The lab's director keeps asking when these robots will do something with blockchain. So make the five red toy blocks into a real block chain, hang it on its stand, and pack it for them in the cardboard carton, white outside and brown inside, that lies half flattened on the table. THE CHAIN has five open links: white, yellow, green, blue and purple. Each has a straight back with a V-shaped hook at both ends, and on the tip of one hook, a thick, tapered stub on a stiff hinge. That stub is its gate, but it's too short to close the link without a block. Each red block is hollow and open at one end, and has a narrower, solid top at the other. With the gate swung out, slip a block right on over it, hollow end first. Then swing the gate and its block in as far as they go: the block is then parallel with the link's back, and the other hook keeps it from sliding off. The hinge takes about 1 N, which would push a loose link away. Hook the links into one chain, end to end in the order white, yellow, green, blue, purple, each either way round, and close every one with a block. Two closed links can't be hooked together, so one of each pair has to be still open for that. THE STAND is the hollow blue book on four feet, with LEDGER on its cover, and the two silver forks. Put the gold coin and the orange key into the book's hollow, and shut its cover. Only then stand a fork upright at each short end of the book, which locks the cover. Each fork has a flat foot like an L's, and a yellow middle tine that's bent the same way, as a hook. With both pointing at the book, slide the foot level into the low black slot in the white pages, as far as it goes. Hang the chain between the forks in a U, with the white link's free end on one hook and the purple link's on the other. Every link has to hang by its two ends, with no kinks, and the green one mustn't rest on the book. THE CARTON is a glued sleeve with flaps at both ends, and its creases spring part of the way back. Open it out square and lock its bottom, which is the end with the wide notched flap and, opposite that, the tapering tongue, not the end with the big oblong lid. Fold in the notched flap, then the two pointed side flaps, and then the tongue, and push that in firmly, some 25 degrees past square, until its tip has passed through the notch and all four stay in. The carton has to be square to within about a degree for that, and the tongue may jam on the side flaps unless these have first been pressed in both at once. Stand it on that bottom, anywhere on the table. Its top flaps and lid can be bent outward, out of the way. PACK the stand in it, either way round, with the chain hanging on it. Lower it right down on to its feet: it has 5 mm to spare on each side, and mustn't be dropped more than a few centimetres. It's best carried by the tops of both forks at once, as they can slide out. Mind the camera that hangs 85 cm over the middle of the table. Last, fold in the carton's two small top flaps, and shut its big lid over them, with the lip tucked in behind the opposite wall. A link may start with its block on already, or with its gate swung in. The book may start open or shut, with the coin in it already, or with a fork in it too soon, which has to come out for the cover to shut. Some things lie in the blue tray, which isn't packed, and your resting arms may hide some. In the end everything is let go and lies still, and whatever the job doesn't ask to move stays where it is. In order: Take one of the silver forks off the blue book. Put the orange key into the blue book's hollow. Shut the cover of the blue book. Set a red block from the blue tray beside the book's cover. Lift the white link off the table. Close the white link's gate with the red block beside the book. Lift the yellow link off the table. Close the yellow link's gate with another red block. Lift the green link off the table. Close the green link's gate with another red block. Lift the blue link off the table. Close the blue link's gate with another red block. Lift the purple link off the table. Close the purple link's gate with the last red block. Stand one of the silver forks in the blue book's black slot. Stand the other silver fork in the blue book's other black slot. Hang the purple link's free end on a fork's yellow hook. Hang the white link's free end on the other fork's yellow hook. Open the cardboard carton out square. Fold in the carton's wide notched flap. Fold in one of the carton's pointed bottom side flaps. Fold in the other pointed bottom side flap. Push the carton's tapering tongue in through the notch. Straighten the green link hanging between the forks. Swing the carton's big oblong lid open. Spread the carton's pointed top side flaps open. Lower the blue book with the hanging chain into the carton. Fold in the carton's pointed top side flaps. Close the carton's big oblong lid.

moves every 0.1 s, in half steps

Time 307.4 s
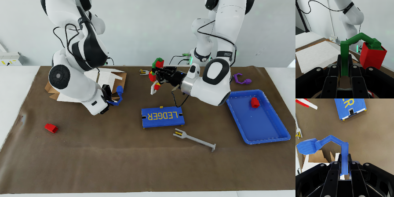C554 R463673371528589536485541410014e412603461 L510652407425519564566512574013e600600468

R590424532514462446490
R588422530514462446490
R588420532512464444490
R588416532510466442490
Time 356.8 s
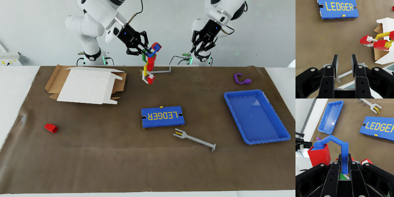C554 R506641419573567484434561455014e429593545 L565652433449579466414452517027e618610574

R522494494498464492490 L592542520510498480500
R524494496496460492490 L602548524510498478500e462518518
R520494494498468494490 L584536520508498482500e466516516
R520496492498466494490 L586538520508498482500
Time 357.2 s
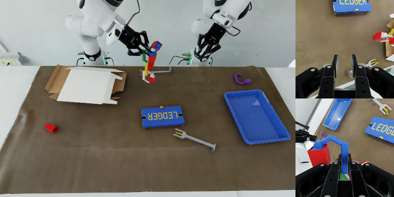C554 R508641419576565491442560445014e427590540 L575658435455584469411458515027e615611575

R520496494496464494490 L592542522510498480500
R518496496494458492490 L602548526512498478500
R514498494498466494490 L582536522510498484500
R514498492498466494490 L584536522510498484500
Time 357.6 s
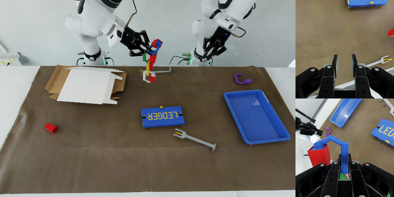C554 R509640420579562499452559435014e425588536 L585663436462588472408464514027e611611575

R514500492496464494490 L590540524510498482500
R514500494494460494490 L602548526512498478500
R510502492496468496490 L584536522510498484500
R508502492496466494490 L584538524510496484500
